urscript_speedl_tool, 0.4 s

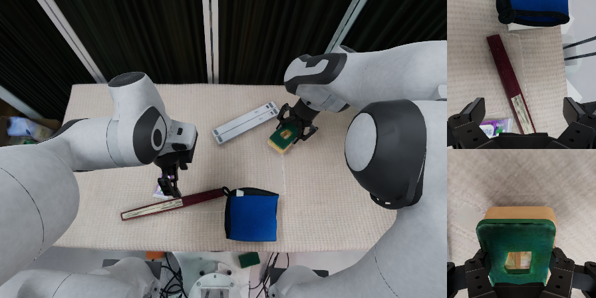R 232 814 375, -31 90 -30, 71 1 -70, 57. L -110 694 176, 20 91 -36, -10 -34 -93, 85. Camera 857, 1 93 36, 100 -1 0

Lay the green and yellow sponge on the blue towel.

speedl(in_tool([-0.216, 0.042, -0.107, -0.35, 0.01, -0.80]), a=5) # right
rq_move(205) # right
speedl(in_tool([0.000, 0.000, 0.000, 0.00, 0.00, 0.00]), a=5) # left
rq_move(0) # left
